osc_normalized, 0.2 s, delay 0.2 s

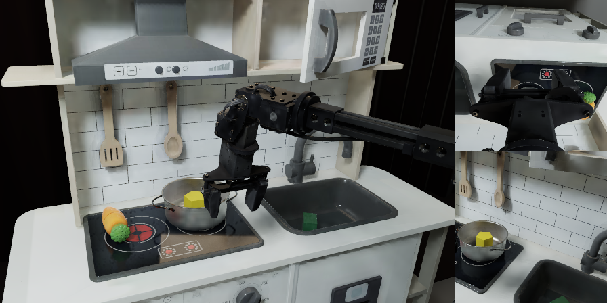R 250 111 110, 19 3 -98, -1 100 3, 56. Camera -194 333 385, 84 -40 -37, -42 -91 3

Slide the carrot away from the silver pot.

[0.131, 0.118, -0.028, 0.006, -0.027, 0.010, -1.00]
